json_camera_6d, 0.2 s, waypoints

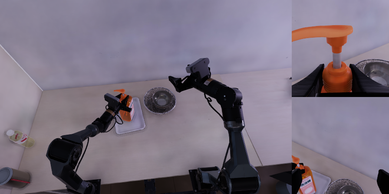R 143 -100 674, -55 -44 71, 81 -49 32, 100. L -122 -5 936, 46 -67 58, 89 37 -28, 35. Camera 999, -3 -56 -83
{"right": {"position": [0.143, -0.100, 0.674], "rotation": [-0.208, -0.749, -0.629, 0.809, -0.493, 0.320], "gripper": 0.100}, "left": {"position": [-0.122, -0.005, 0.936], "rotation": [0.024, -0.640, -0.768, 0.887, 0.367, -0.279], "gripper": 0.035}}

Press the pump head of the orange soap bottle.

{"right": {"position": [0.143, -0.100, 0.674], "rotation": [-0.208, -0.750, -0.628, 0.809, -0.493, 0.321], "gripper": 0.101}, "left": {"position": [-0.121, -0.005, 0.936], "rotation": [0.025, -0.639, -0.769, 0.886, 0.370, -0.278], "gripper": 0.000}}
